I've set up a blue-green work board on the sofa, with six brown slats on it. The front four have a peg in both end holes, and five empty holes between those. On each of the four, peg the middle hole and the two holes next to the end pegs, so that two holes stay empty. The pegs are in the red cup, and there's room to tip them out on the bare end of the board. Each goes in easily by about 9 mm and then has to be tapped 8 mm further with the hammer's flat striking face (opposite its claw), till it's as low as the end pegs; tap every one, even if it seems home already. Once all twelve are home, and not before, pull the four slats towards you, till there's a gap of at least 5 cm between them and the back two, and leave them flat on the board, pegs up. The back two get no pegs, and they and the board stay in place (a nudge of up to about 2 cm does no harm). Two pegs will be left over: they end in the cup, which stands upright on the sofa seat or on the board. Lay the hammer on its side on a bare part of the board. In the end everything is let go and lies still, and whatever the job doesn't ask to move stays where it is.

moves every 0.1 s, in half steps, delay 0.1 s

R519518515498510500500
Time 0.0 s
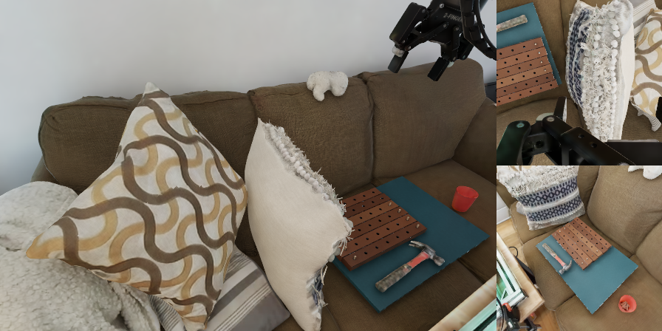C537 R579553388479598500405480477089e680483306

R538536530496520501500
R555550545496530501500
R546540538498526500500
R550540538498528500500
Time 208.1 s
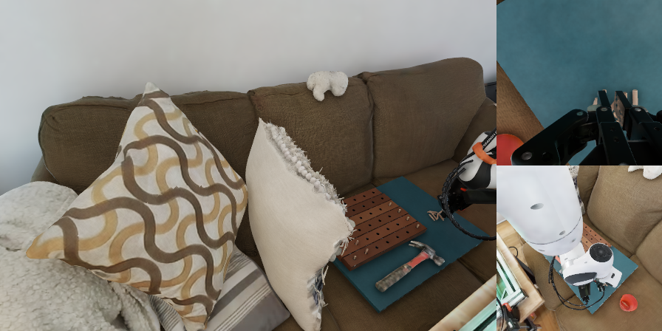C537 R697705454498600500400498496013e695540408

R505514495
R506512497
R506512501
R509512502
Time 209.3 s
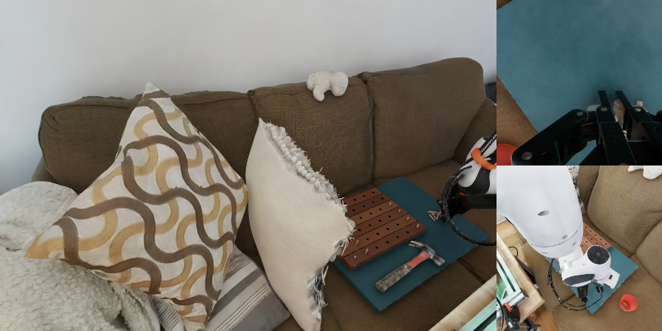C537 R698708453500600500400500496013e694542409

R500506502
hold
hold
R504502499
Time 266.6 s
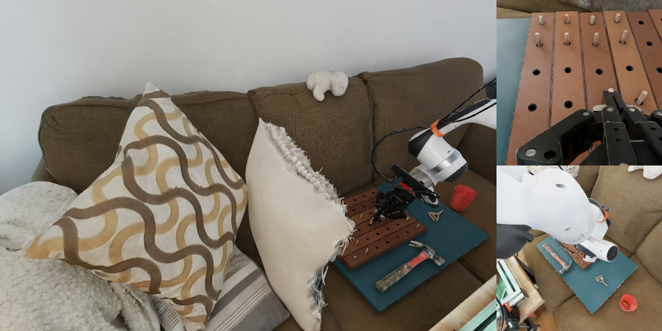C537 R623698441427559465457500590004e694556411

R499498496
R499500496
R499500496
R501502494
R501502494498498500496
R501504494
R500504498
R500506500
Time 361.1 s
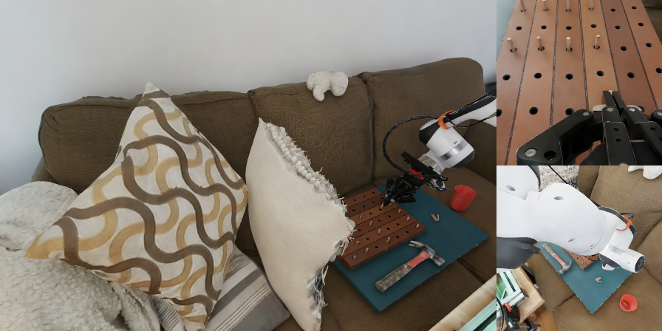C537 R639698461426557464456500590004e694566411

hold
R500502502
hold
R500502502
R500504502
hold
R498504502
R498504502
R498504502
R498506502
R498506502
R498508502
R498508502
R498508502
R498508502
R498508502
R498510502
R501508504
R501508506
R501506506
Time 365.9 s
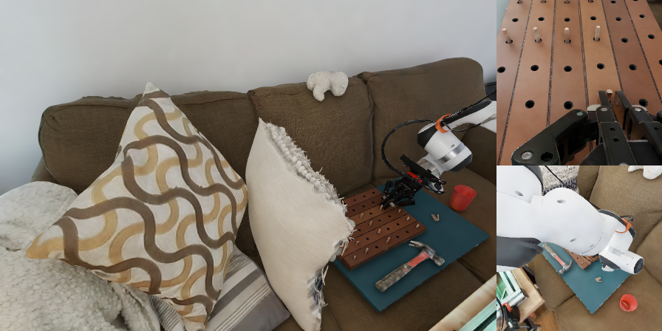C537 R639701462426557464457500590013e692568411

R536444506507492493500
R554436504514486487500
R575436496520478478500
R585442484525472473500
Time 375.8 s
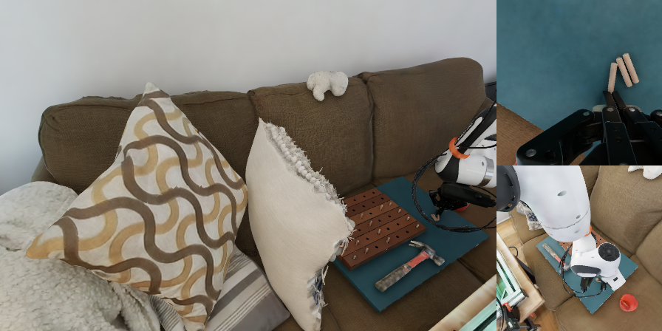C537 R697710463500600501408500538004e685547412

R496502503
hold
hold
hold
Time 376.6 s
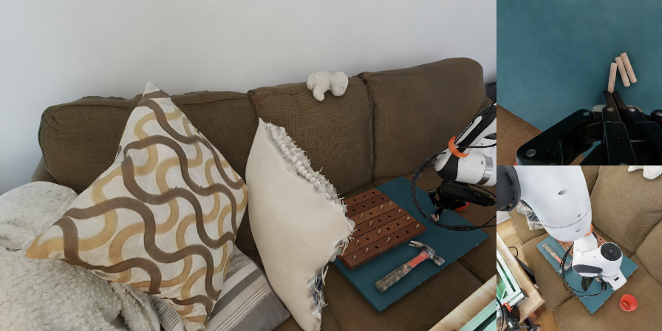C537 R697710464500600499408500539004e685547412

R510476522
R512460520
R510458512500516500496
R507458505500530500496
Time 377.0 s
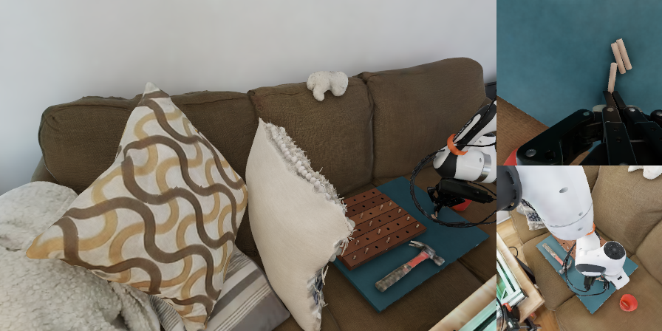C537 R697708468499600500409499542004e684547413

R502464502498542500496
R500468498498550498496
R502472498498552498496
R504474499497554496496
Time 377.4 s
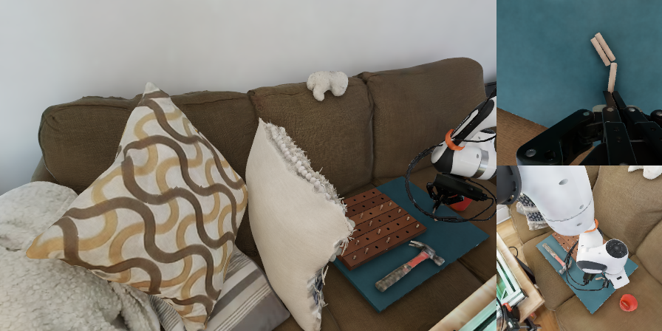C537 R695707469498600501423498563004e682546413

R508476501497554496496
R511476502497556496496
R511478502498556498496
R511480502498556498496
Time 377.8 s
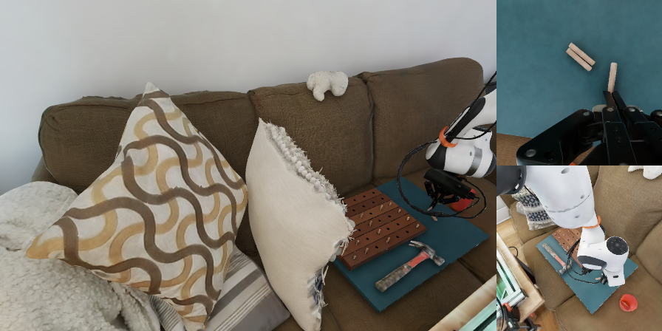C537 R693706470498600500444499583004e677546413

R511482502498556498496
R511482502497556496496
R511484502499556496496
R511486504499556496496
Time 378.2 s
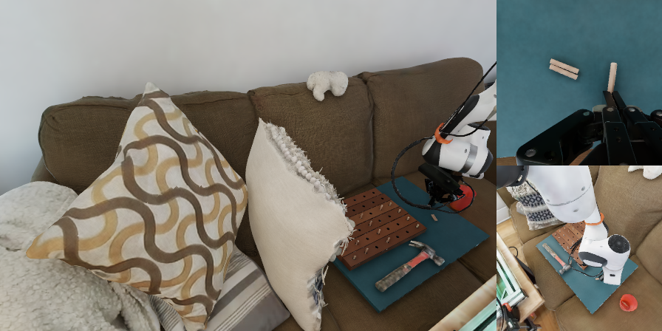C537 R692706471498600500466499594004e674546414

R511488502499556496496
R513490504498556498496
R513492504498556498496
R513494506500556498496
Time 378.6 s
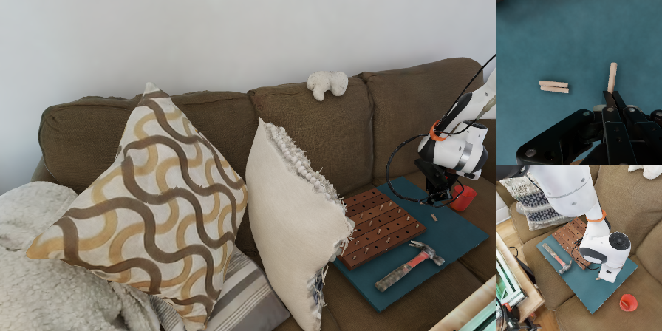C537 R690705472498600500495500600004e670546414

R515502503499544496496
R516510501499530496496
R518512499499520496496
R522514498499512496496
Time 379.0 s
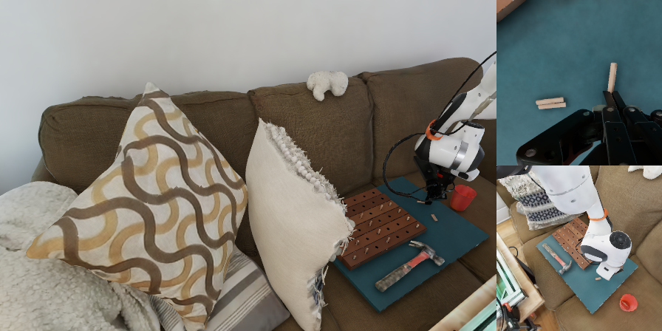C537 R689707473499600500514500599004e667548414

R524512498500506498496
R524510500
R524506500
R524504500
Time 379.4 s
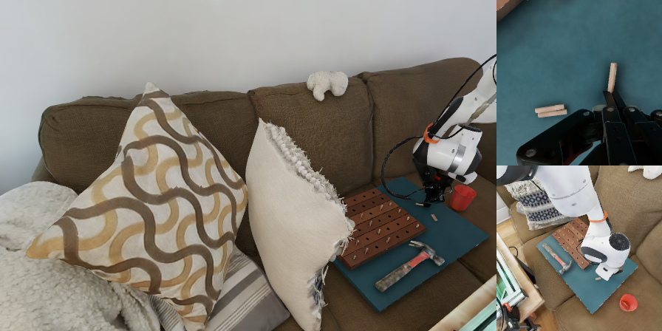C537 R689710473499600500515500599004e667550414

R524500500
R524498500
R524498500
R524498500
R524498500
R524498500
R524498500
R524498500
R524498500
R524498500
R524498500
R524498500
R524498500
R524498500
R524498500
R524498500
R524498500500504498526
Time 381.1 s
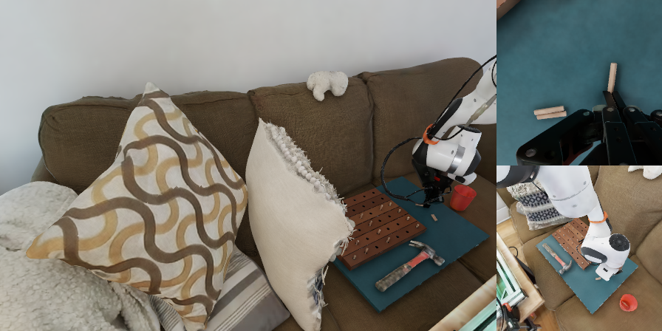C537 R689710473499600500515500599004e667551414

R524498500500504498526
R522498500500502498524
R518500499502500498514
R498498500499500486500
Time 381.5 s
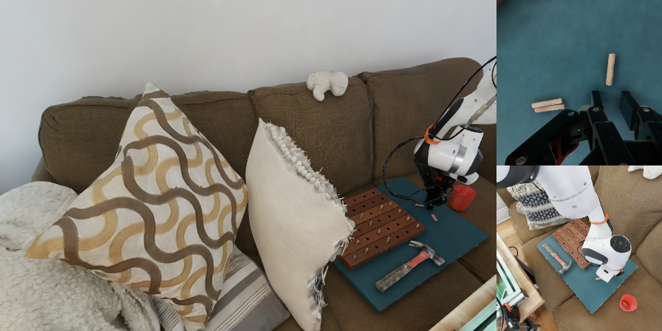C537 R692710473500600499516501599031e665552414

R484496501497500472500
R476494502495500460500
R464496503491498453500
R462494503491496451500
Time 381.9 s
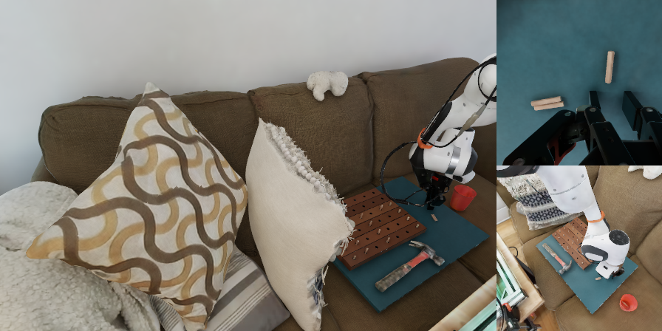C537 R690709473513599497518501598030e654555412

R470494504492496449500
R480494504492496449500
R491496504493498450500
R501496506495498462500
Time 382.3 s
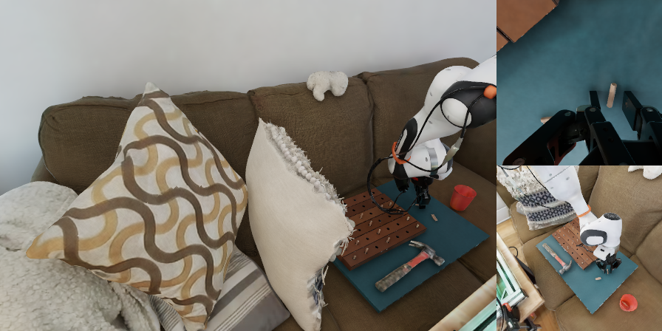C537 R683709473539592493517501599030e632563405

R505496507496498466500
R507496505494498469500
R505494505494498467500
R503494506495498474500
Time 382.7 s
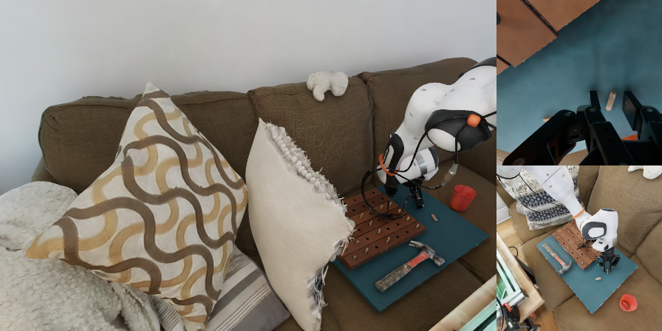C537 R682709473550586491517501599030e624569401

R503496504499498482500e497512496
R507496503498498490500e507498507
R510494500499500494500
R508496499
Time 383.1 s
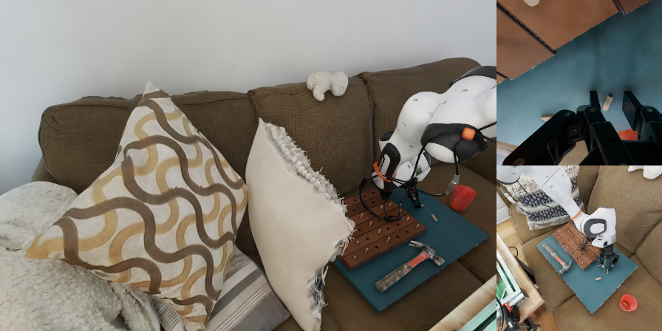C537 R682709474556582492515499599030e623573399

R506498499
R504498497
R499502496e519482517
R495502495e519482515
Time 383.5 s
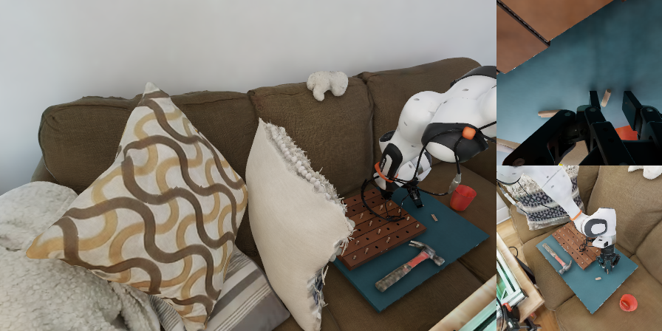C537 R683709474558581492515499599030e624572400

R491502496
R491502498
R491502498
R489502496
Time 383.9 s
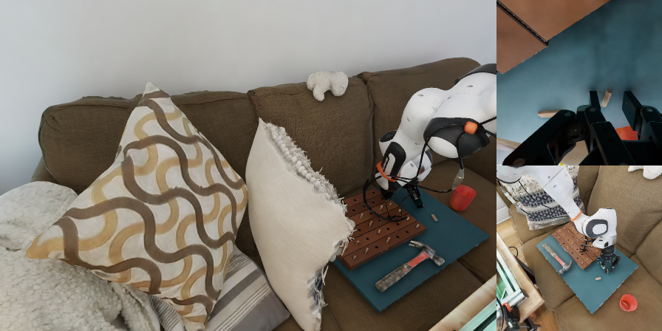C537 R684709475558581491515500599030e625572401

R489502496
R489502496
R489502496
R491502496
R491502496
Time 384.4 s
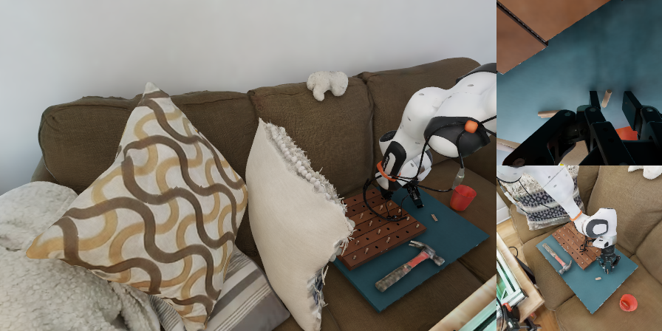C537 R683709475557582491516500599030e626571401

R493502495
R495502497
R499502496
R501502496
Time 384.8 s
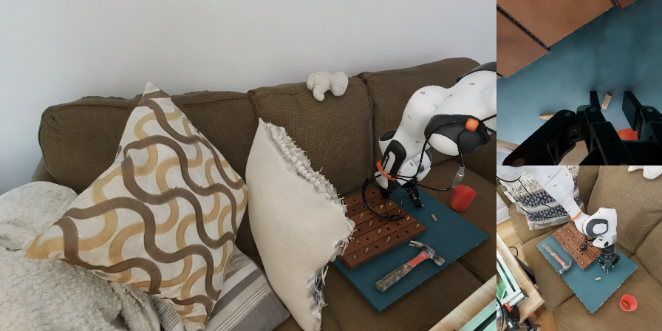C537 R682709475556582491516500599030e626571401

R501502496
R501502496
R501502496
R501502496
R501502496
R501502496
R501502496
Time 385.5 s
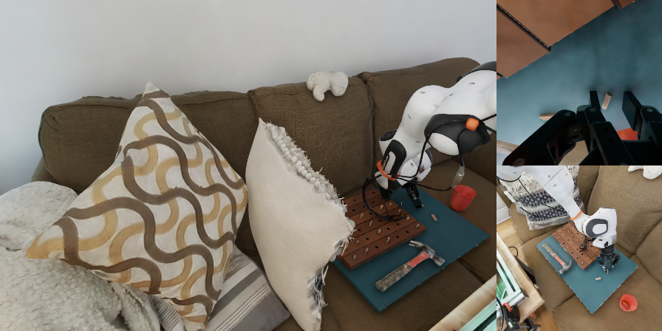C537 R682709474556582491516500599030e626570401

R501502496
R503500495
R503500495
R503500495
R503500495
R503500495
R505502495e510494508
R505502495e512494508
R505502495
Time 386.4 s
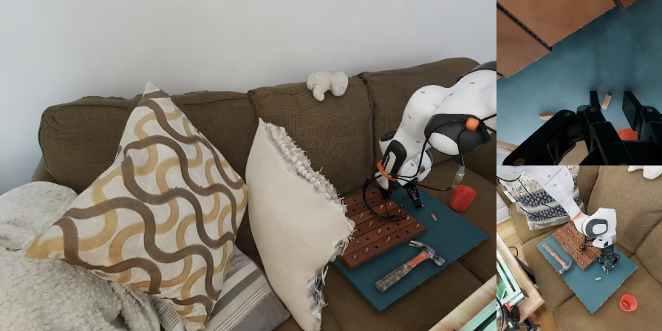C537 R682709474557582492515500599030e626570401

R506502497
R506502499
R504502499
R504502499
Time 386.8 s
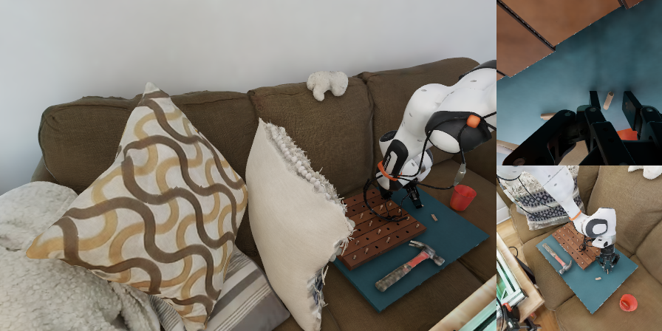C537 R682709474556582491515500599030e626569402

R504502499
R504502499
R504502499
R504502499
R504502499
R504502499
R504502499
R504502499
R504502499
R502502500500502500470
R500502502500502500470
R501502504500502500473
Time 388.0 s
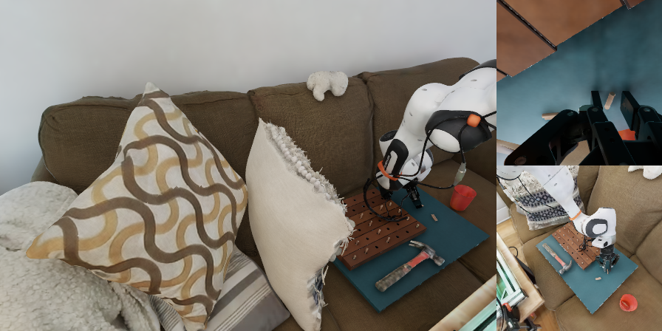C537 R682709474556582491516500599016e626569402

R503500506500502498484
R503500506500500498494
R503500506e512498508
R503500506e512498508
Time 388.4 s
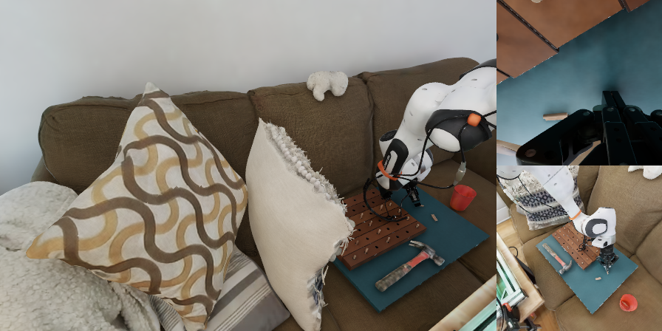C537 R682709474556582491515500599004e626569402

R503500506
R503500506
R503500506
R503500506
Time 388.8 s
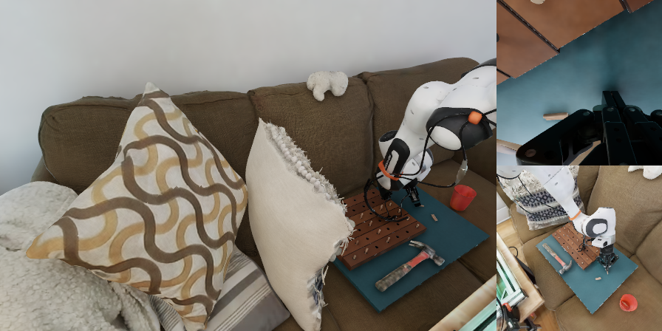C537 R682709473556582491516500599004e627568403

R503500507
R503500506
R503500506
R503500506
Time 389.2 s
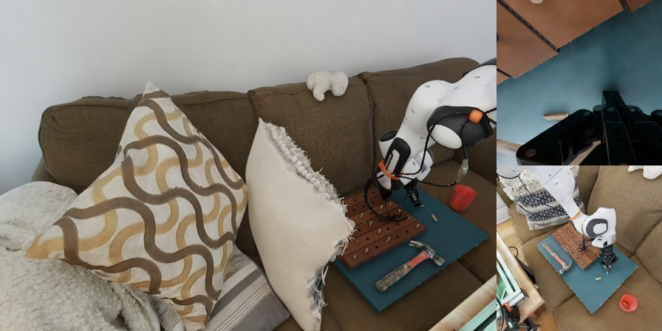C537 R682709473556582491516500599004e628567403

R503500506
R503500506
R503476506500500502496
R501454504
R489438498497496517496
R478426492495490529496
R467420486494486542496
R461416479493484550496
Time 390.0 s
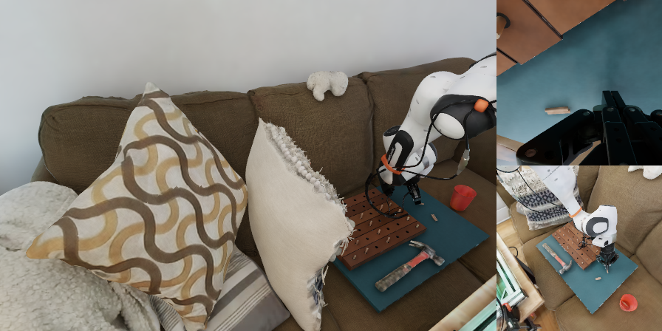C537 R679704473548587491513503599004e631559405

R458416471492482554496
R455418466492482556496
R457422463492482556496
R458428461494482556496
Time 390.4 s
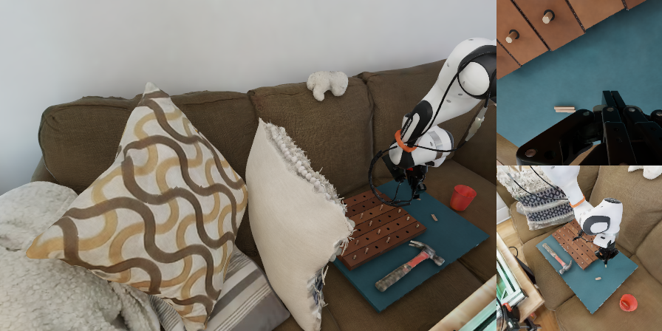C537 R673696471524596489504510599004e644542408

R460440459494482556496
R463452456496482554496
R465468454496482554496
R467482451493482552496
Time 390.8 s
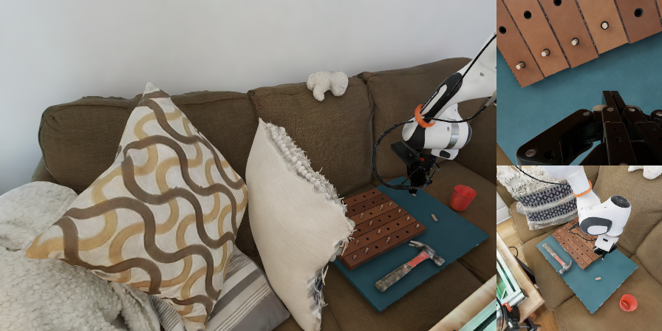C537 R665688469493599487490512599004e665531409

R466492449491482552496
R466500447489482551496
R464504448489484553496
R460508450489484553496
